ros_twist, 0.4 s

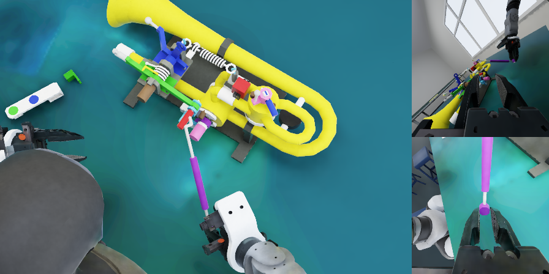R 173 -114 65, 27 65 -71, 77 -59 -25, 17. L 183 120 165, 38 -92 14, -71 -38 -59, 28. Camera 6 -175 949, 33 14 -93, 40 -92 0

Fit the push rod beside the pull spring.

right_twist: {linear: {x: 0.010, y: 0.115, z: 0.029}, angular: {x: 0.29, y: -0.09, z: -0.05}}
right_gripper: {position: 0.000}
left_twist: {linear: {x: 0.027, y: -0.003, z: -0.007}, angular: {x: 0.30, y: -0.19, z: 0.04}}
left_gripper: {position: 0.027}
